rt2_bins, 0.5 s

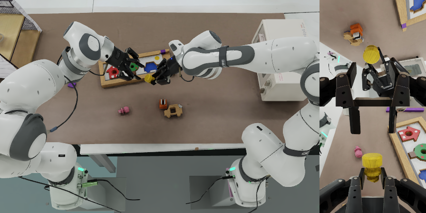R 374 9 149, -14 71 -69, 98 1 -19, 33. L 383 68 201, -11 -71 -69, 96 -26 11, 58. Camera -241 -13 1200, 42 0 -91, -1 -100 0

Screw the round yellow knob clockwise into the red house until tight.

0 128 128 128 128 128 128 255 125 113 113 130 128 127 87
